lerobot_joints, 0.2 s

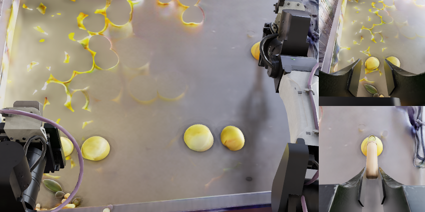R joints -7 156 145 -21 0 0, 697 -293 75, 84 -10 -53, -11 -99 0, 23. L joints 0 82 34 35 0 0, 422 207 149, 98 -1 -22, -1 -100 0, 47. Camera -1 1 852, 57 -2 -82, -1 -100 2
{"right_j1.pos": -7.0, "right_j2.pos": 156.4, "right_j3.pos": 145.0, "right_j4.pos": -20.5, "right_j5.pos": -0.2, "right_j6.pos": -0.2, "right_grip.pos": 27, "left_j1.pos": -0.1, "left_j2.pos": 82.2, "left_j3.pos": 34.0, "left_j4.pos": 35.3, "left_j5.pos": 0.3, "left_j6.pos": -0.2, "left_grip.pos": 54}

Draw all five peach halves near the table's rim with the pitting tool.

{"right_j1.pos": -7.0, "right_j2.pos": 151.4, "right_j3.pos": 141.9, "right_j4.pos": -26.8, "right_j5.pos": -0.2, "right_j6.pos": -0.1, "right_grip.pos": 0, "left_j1.pos": -0.1, "left_j2.pos": 82.2, "left_j3.pos": 34.0, "left_j4.pos": 35.3, "left_j5.pos": 0.3, "left_j6.pos": -0.2, "left_grip.pos": 55}
